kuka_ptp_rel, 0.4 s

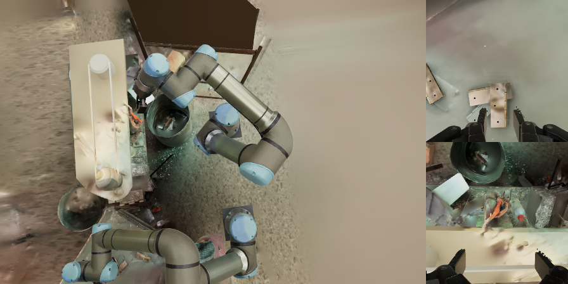R joints 44 -126 111 -94 -70 -42, 375 -321 891, 45 4 -89, -1 100 4, 88. L joints 85 -56 85 -110 -80 56, 649 380 541, -14 20 -97, 88 48 -3, 37. Camera 112 84 2060, -2 -16 -99, -99 13 0

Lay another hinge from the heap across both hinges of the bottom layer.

L: PTP_REL {A1 0.12, A2 1.23, A3 3.10, A4 -4.70, A5 1.15, A6 -0.06}
